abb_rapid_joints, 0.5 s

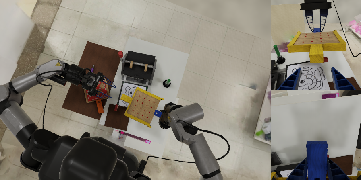R joints -113 -87 91 -109 59 -77 -137, 342 -206 159, -1 17 -99, -100 0 0, 29. L joints -41 79 -36 -108 -23 -52 -5, 343 63 211, 0 -98 -21, -100 1 -1, 49. Camera 228 -119 1245, 16 8 -98, 41 -91 0
T_ROB_R: MoveAbsJ [-113.0,-86.8,91.3,-108.6,58.6,-76.8,-136.6], vmax, fine, tool0;
T_ROB_R: g_MoveTo 29.0;
T_ROB_L: MoveAbsJ [-41.4,78.8,-36.2,-107.7,-23.2,-51.7,-4.5], vmax, fine, tool0;
T_ROB_L: g_MoveTo 48.6;

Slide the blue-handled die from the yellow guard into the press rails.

T_ROB_R: MoveAbsJ [-113.0,-87.0,91.2,-108.8,58.6,-76.7,-136.6], vmax, fine, tool0;
T_ROB_R: g_MoveTo 0.0;
T_ROB_L: MoveAbsJ [-44.7,75.0,-39.7,-109.9,-27.3,-46.1,-7.9], vmax, fine, tool0;
T_ROB_L: g_MoveTo 49.8;
